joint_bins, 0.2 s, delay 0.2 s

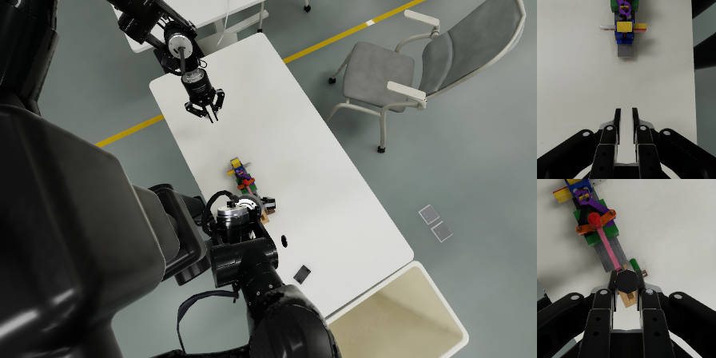R joints 93 -14 -33 106 112 -22 29, 285 -43 195, 21 24 -95, 90 -42 10, 20. L joints -97 41 58 -87 -52 -8 30, 284 284 172, -2 -31 -95, -100 1 1, 16. Camera 280 -142 846, 11 21 -97, 89 -46 0

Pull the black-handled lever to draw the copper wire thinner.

121 104 117 134 100 150 112 14 128 128 128 128 128 128 128 47
